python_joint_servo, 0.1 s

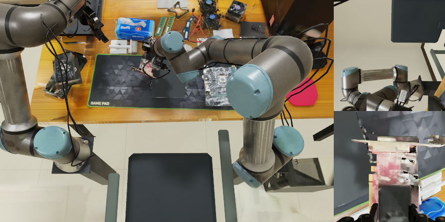R joints 127 -68 114 -167 -93 54, 452 75 124, 45 29 -85, 19 89 41, 46. L joints 80 -52 74 -21 -142 90, 439 264 273, -75 -66 0, 0 0 -100, 87. Camera -254 5 1121, 38 1 -92, 0 -100 -1
right.servo_j([2.221, -1.193, 1.982, -2.923, -1.615, 0.935])
right.gripper.move(0.046)
left.servo_j([1.391, -0.902, 1.283, -0.373, -2.470, 1.572])
left.gripper.move(0.087)

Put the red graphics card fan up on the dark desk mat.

right.servo_j([2.165, -1.280, 2.007, -2.570, -1.594, 0.749])
right.gripper.move(0.006)
left.gripper.move(0.088)
